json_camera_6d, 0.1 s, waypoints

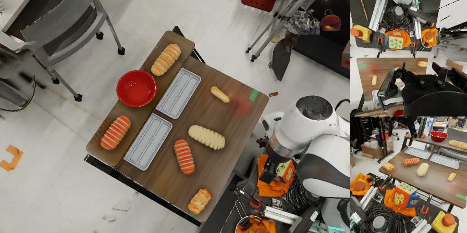R 289 159 894, -2 52 85, -44 76 -48, 88. Camera 1204, 0 -31 -95
{"arm": {"position": [0.289, 0.159, 0.894], "rotation": [0.897, 0.386, -0.215, -0.441, 0.760, -0.477], "gripper": 0.088}}

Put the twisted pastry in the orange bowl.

{"arm": {"position": [0.258, 0.182, 0.914], "rotation": [0.962, 0.253, -0.103, -0.270, 0.822, -0.502], "gripper": 0.088}}
